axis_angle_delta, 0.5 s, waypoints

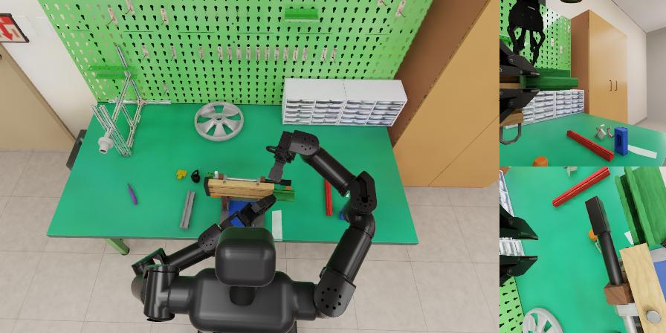R 604 -147 330, 37 -8 -93, 33 94 5, 23. L 429 -96 269, 64 -77 3, 2 -2 -100, 18. Camera -151 -29 1428, 54 2 -84, 4 -100 0

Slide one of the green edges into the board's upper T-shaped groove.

right position: 0.0 0.0 0.0; rotation: 0.10 0.85 -0.52 0.1; gripper: 2.4
left position: 0.4 2.1 0.0; rotation: 0.20 -0.25 0.95 0.6; gripper: 0.4
